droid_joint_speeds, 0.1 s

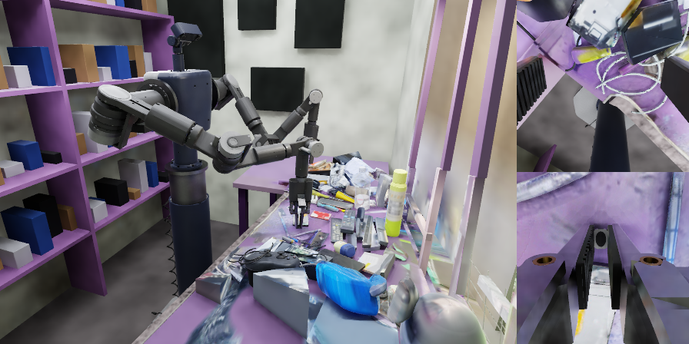R joints -28 103 34 -42 43 93 112, 514 -16 22, 0 -1 -100, -92 -39 1, 10. L joints -129 -106 88 -103 23 144 -32, 446 414 151, -8 0 -100, 67 -74 -5, 74. Camera 757 -1145 664, -32 88 -34, 94 35 0

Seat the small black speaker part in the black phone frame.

[-0.01, 0.01, 0.00, 0.00, -0.01, -0.01, 0.01, 0.86, 0.00, 0.00, 0.00, 0.00, 0.00, 0.00, 0.00, 0.01]
